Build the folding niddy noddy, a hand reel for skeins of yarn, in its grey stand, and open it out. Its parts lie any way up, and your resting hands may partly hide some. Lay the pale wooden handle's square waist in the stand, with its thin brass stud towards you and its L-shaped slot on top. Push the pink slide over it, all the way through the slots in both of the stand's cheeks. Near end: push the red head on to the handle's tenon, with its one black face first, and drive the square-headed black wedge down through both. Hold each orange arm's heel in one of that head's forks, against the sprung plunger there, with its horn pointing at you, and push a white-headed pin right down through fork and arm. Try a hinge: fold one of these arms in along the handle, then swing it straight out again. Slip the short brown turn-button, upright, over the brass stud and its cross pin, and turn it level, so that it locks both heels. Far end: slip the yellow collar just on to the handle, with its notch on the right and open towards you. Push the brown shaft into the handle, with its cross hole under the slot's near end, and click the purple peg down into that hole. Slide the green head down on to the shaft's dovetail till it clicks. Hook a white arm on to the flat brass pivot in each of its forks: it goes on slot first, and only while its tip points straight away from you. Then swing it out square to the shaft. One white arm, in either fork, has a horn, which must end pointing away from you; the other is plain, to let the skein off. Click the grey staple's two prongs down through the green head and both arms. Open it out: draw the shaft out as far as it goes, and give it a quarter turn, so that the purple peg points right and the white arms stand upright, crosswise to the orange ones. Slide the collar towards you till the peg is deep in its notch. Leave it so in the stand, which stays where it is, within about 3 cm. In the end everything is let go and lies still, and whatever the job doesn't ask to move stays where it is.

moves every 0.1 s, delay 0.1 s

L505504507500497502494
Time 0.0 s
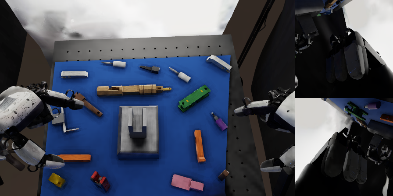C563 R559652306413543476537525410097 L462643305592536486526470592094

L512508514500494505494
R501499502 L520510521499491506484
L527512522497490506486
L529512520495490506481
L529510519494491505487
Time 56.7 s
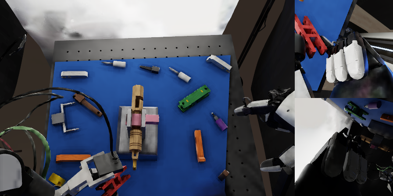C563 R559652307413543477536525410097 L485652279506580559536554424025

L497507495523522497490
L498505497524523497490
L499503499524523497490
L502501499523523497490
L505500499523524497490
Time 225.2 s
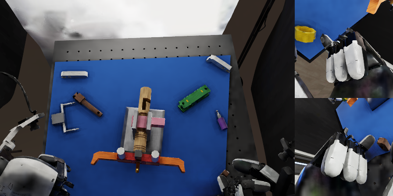C563 R546660289457577548574499568028 L453661283491599486582499443046

R499517498 L501515499
R499510499500501500470 L500509500499501500460
R499505499500501500470 L500504501499501500460
R499501499500500500485 L500501501500500500464
R500501499500500500493 L501500501500500500472
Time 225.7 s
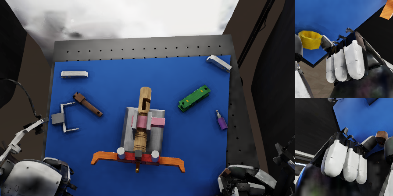C563 R546665289457577548574499567012 L453666283490598485582499443032

R500501500500500500493 L500500500500500500472
R500501499500500500493 L500500501500500500472
R499488499 L500488500
R498475499499499501493 L500475500
R499469501 L500471500
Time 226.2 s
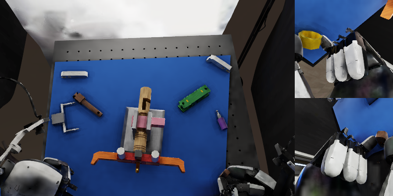C563 R546665288458577547574500567012 L453665283489598484582499443032

R502469504 L499472501
R503480504 L498484500
R502490503 L499492501
R501496502 L499498500
R500497501
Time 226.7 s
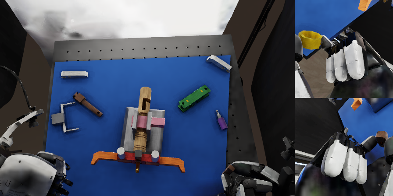C563 R546656288457577547574501567012 L453657283490598484582499443032

R500498501
R501498501
R501498501
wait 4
R492502497498502495493
R484505493497503490493
R473503487497505485493
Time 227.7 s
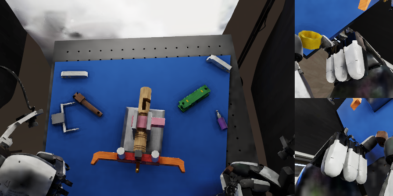C563 R544657287461580546575498566012 L453656283490598484582499443032

R467501483497508481493
R464495481500511481493
R463491481502512483493
R462491482504514487493
R460489485508514491493
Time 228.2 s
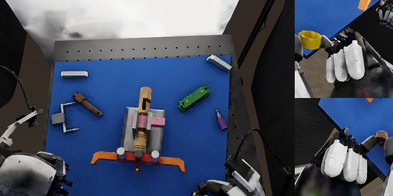C563 R531659279498589545582476552012 L453656283490598484582499443032

R459490488508515496493
R454490490510514501493
R452491492510516508493
R447487494513514513493
R449487493512515517493
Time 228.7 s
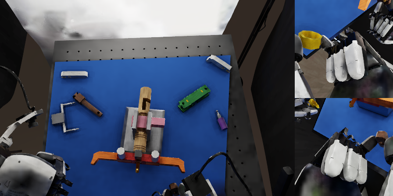C563 R515654279516580557593468519012 L453656283490598484582499443032

R453490491509517520493
R461492493507513519493
R471495495505511516493
R484498502502506509493
R493500511500502504493
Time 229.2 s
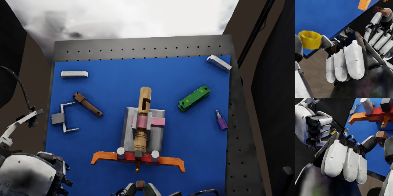C563 R499648278510575565600494492012 L453656283490598484582499443032

R498501509
R501499507
R501500502
hold
hold
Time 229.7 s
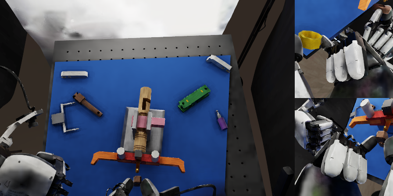C563 R498648281509576564600496491012 L453656283490598484582499443032

hold
R500500501500502499493
R499499501500503498493
R498499502500503498493
R496499500500502498493
R497499500500502498493
R497499500499503498493
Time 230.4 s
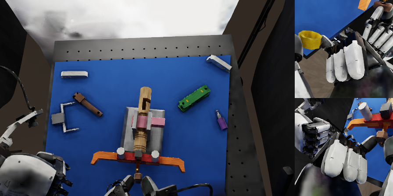C563 R499648282514575565599492487012 L453656283490598484582499443032

R497499501499503498493
R497499501499503499493
R497500500
R497500499
R498500499
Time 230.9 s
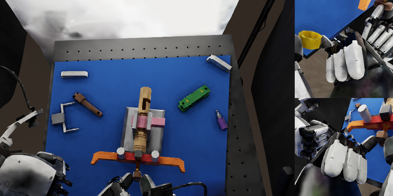C563 R498648283518575563598490483012 L453656283490598484582499443032

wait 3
R501500501
R502501503500500499493
R502501505
R501501506
R503500507
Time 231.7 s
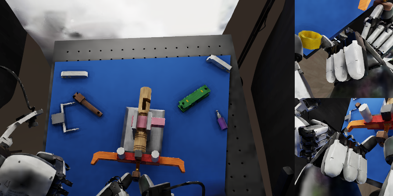C563 R498648283519575563598489483012 L453656283490598484582499443032

R504499508
R503499507
R503499505
R502500502
R502500502
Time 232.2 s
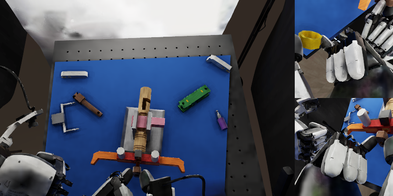C563 R498648285519575563598489484012 L453656283490598484582499443032

R502500501
R502500501
hold
hold
R502500504
R502500508500502500493
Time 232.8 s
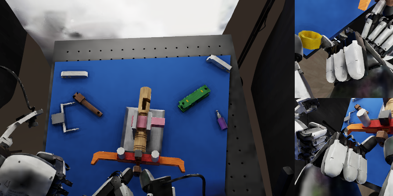C563 R498648285519575563598489484012 L453656283490598484582499443032

R502499511
R502499511
R502499507
R502499504
R501499503
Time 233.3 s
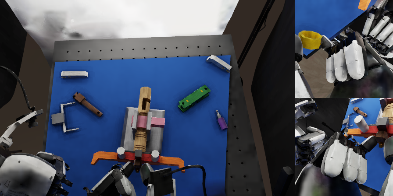C563 R498648288519576563598489483012 L453656283490598484582499443032

R501499503
R502499503
R502499503
R501499502
R502500502
R502500502
R501500502
R501500502
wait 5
R500500498
R499500495500499500493
R499500495500499500521
R499501495500499500521
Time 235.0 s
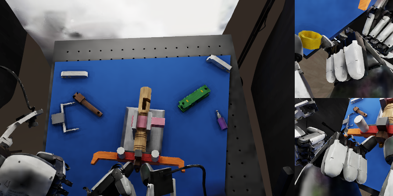C563 R498648288519576562598489483012 L453656283490598484582499443032

R499501495500499500516
R498501495499499500510
R498501495499499500507
R498501495499499500506
R498501495499499500506
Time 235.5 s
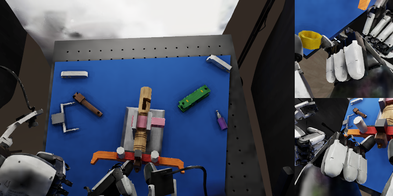C563 R499648288520575563598489482020 L453656283490598484582499443032

R497501496499499501505
R497500497499499501505
R498500497
R498500498
R498501498
R499500499
R499500499
R500502500501499497500
R501504501503499494500
R500504500503499493500
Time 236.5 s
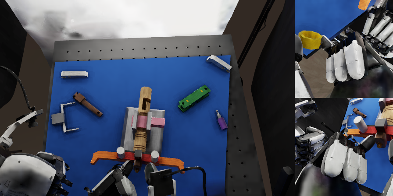C563 R499647288521574564598487483022 L453656283490598484582499443032

R499504499503499492500
R499504499503499492500
R499505499504499493500
R500505498503499493500
R501506498502499493500
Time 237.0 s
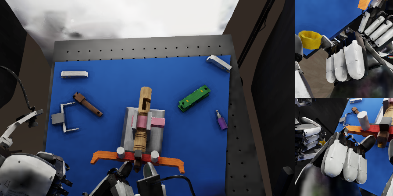C563 R498648288528565571596476484022 L453656283490598484582499443032

R504508499501499497500
R509511499
R513509498
R514506498
R514503499
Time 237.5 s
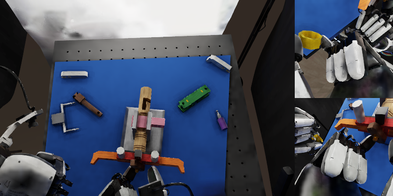C563 R501652288530563572595472485022 L453656283490598484582499443032

R512500498
R510499499
R508498500
R507498500
R507497500
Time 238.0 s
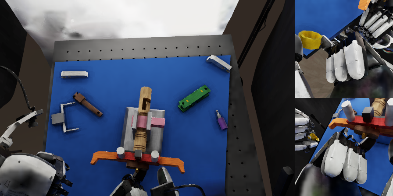C563 R506652287530563572595472484022 L453656283490598484582499443032

R505498499
R503499500
hold
hold
hold
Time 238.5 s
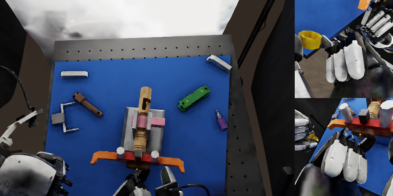C563 R507651287531562572595472484022 L453656283490598484582499443032

hold
R500503499
R500506498
R499506492
R497503486
R495502482
R495502482
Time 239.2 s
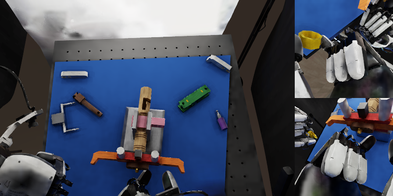C563 R508653285531562572594471484022 L453656283490598484582499443032

R496502488
R497501494
R498500498
hold
hold
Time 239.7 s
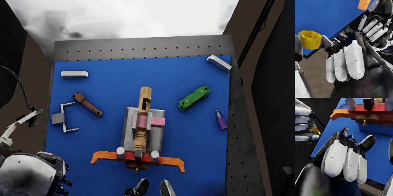C563 R507653281531563572595472484023 L453656283490598484582499443032

R502501490499498499500 L503497509503494500490
R504502481499497498500 L506494517506488500490
R523508487494490490505 L508488528510479500490
R540513497490483484505 L509484535511473499490
R553508507490482482505 L510480540512469498490
R559502513491483482505 L510478541512467497490
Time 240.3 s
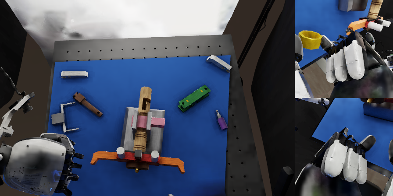C563 R511656274524567571592461506023 L457652295494600494595504470032

R558499515489484485505 L515476539511467495490
R556497516487486487505 L521476537510467494490
R555495526487491492506 L532478538509469494490
R551494534486496497505 L540481538507471495490
R545495552486502504506 L549488544505476502490
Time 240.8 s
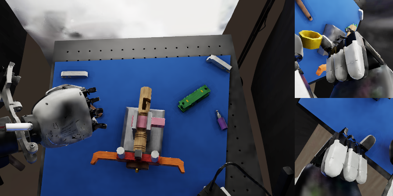C563 R531659278518578559579453538025 L464640316500599512596496528032

R538497563485505509505 L553496548502480509490
R530497571482510514505 L553502549498489520490
R523497574481512517505 L550511543490493525490
R513497563484512518505 L547515532485500529490
R508498551486510516500 L546513524482506531490
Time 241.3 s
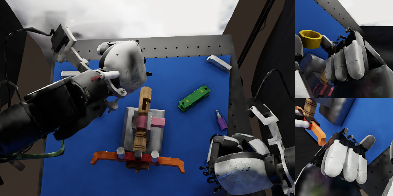C563 R547658307508595531591480537027 L479640338470595509583521551032

R505503532489507512500 L546513511479511526490
R502507521493504509500 L545512503477515522490
R501507510496502504500 L541511495478517515490
R499505502 L537509490479518511490
R498502499 L530507486483515506490
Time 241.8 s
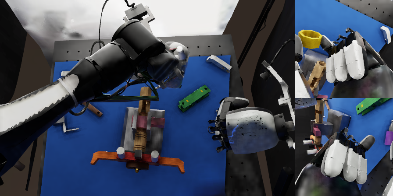C563 R549658320495598517596500528027 L496646342436577492575564515032

R498501499 L521507485486511503490
L510505485492506501490
L500503486497501501490
L497502492
L497501497
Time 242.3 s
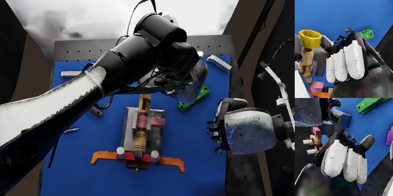C563 R549658320495598517596500529027 L504648336433573489574567495032

L498501499
hold
hold
hold
L499498497500500502490
L499496495
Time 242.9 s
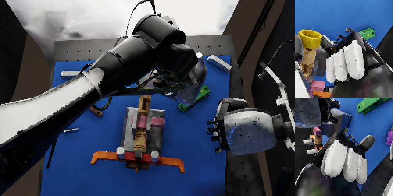C563 R548659319495598517596500529027 L503648336432573490573568495032

L500497496
L501499498
L500500498
L499501496
L499501495
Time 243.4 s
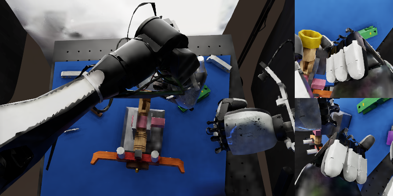C563 R548659319495598517596500529027 L503648334431572489572569494032

L499501495
L499501492
L499501491
L500501493
L500501497
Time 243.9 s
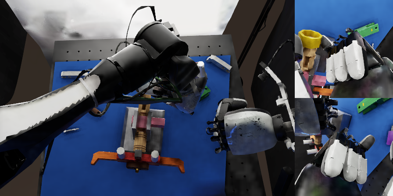C563 R548659319495598517596500529027 L503647331431572490573569495032

hold
hold
hold
L499501493498500501490
L498501488
L499499492499500501519
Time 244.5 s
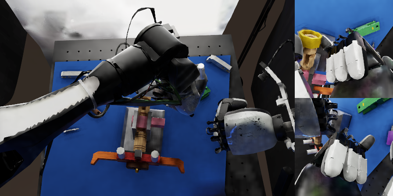C563 R548659319495598517596500529027 L503647330431572489572569495032

L499497498500500500519
L500497501500500500515
L499498501500500500509
L500500501500500500507
L500500500500500500505
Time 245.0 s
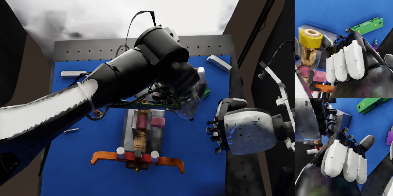C563 R548659319495598517596500529027 L502647328430571488572569494039

L500499500500500500505
L510490499
L519482498
L523477505504497496500
L523476512507493493500
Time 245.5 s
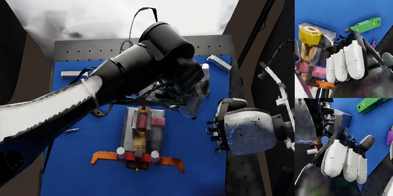C563 R548659319495598517596500529027 L504644328431571487572569495041

L502487521512485488500
L484497527515479485500
L468501525516476483496
L461505518515475482500
L460507508513477483500
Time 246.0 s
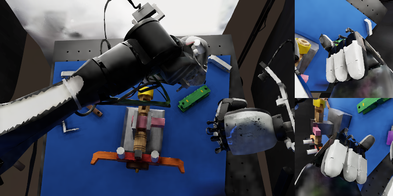C563 R548659319495598517596500529027 L503639337454588486581548534041

L460509500511478483500
L461513494508480485500
L461515492507482487500
L461517492506484488495
L462518494505487488495
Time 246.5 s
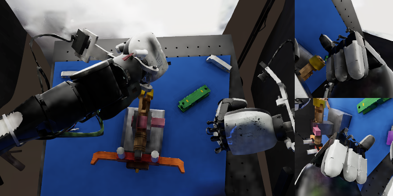C563 R548659319495598517596500529027 L487645336487599489570517570040

L460519496504490489495
L459520497504492490500
L460521496502495493500
L461521496500499497500
L472517496
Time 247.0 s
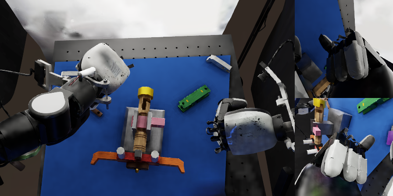C563 R548659319495598517596500529027 L471654333509599494560500580036

L481514497499501500500
L490507499
L496503500
hold
hold
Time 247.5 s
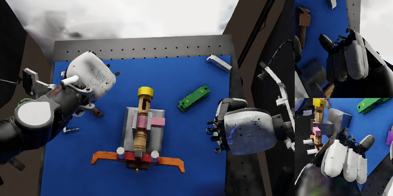C563 R548659319495598517596500529027 L465659332510599493560500580036

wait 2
L501506500
L502512500
R500509499 L501517500500500501495
R501519499500499500500 L502518500500501501495
R501524498 L502516500500501501495
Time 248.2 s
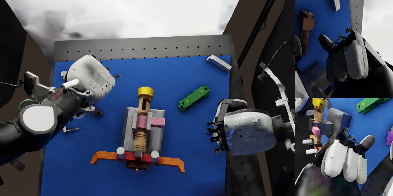C563 R548660319495598517596500529027 L465663332511599493560499580034

R500523497 L500513500
R499518498 L501510500
R499515498 L501509500
R499509499500500500495 L501505500500500500495
R499504499500500501495 L500503500500500500495
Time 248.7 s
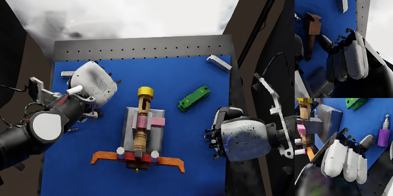C563 R549668319495598517595500530027 L465668332510599493561500579031

R500502500499500500491 L500502499500500500491
R501502500499500500491 L500502499500500500491
R500501500500500500491 L500501499499500500491
R499500499500500500491 L500501499500500500491
R500500499500500500492 L501500500500500500491
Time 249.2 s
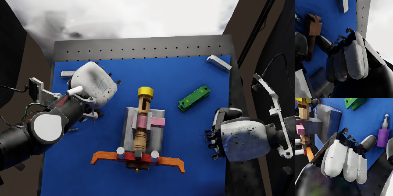C563 R549669319494598516595500530017 L465668332510599493561500580019

R501500501500500500494 L500500500500500501492
R501500501500500500495 L501500500500500499494
R500500500500500500495 L501500500500500500495
R500500500500500500495 L500499501500500501495
R500500500500500500495 L501500500500500499495
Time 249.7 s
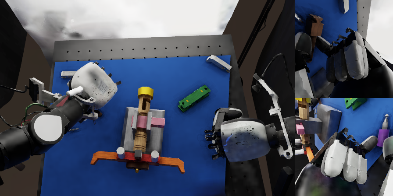C563 R549669319494599516595501530010 L465669332509599493561500580010

R500500500500500500505 L500500500500500500495
L499500500500500501495
R500488500 L500492500500500499505
R501475501 L500484501
R501470501 L501478500
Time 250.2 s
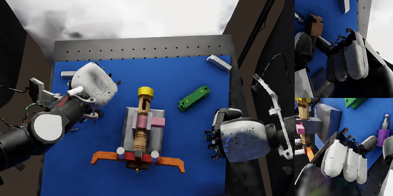C563 R548668318495599515595500530010 L466668332509599492561501579010

R502469504 L499475501
R503481503 L499479500
R502491502 L500484500
R502497501 L500492499
R501498501 L499497500
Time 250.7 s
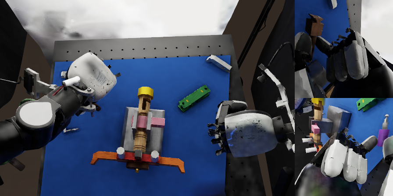C563 R548660318494599515595501530010 L466659332509599492561500579010

R501498501
R501498501
R501499501
hold
hold
hold
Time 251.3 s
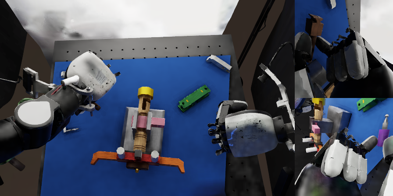C563 R549659319494599516595501530010 L465659332510599493561500579010

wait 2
R497497501496504503500 L509498505501506500500
R495495502491508505500 L518496510501512499500
R491491503485514509500 L530492518501521497500
R489489503482518512500 L540489522501526494500
R486487502479519513500 L544486525499530494500
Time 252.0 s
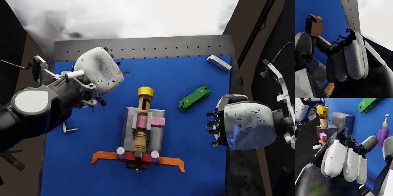C563 R547657318487599500598512515010 L472657337510599492575498566010

R485486500477519514500 L544485528498532497500
R485484502477520514500 L544486528499533500500
R488485503477520514500 L547487526499532502500
R489486503477520514500 L549489516499530503500
R489487503477520514500 L551489508501527503500
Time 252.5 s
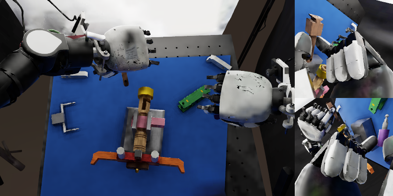C563 R541650319460586469590532471010 L490650348505599484598498519010

R488487503476519513500 L541492497501520502500
R488487503476519513500 L532495489501513501500
R489487504477519514500 L515499487500506501500
R489487503475519514500 L500502489
R490487502475518514500 L495502494
